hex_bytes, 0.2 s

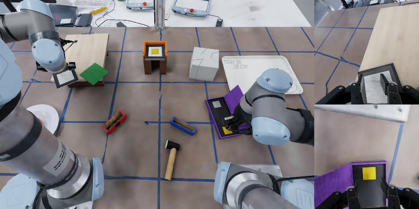R 313 656 267, 0 100 0, -98 0 -18, 44. L -453 565 508, -44 76 48, 89 31 33, 36. Camera 725, -1 87 49, 100 1 0

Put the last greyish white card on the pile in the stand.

8008008008008008007667AB8127A688688C8CE8F7
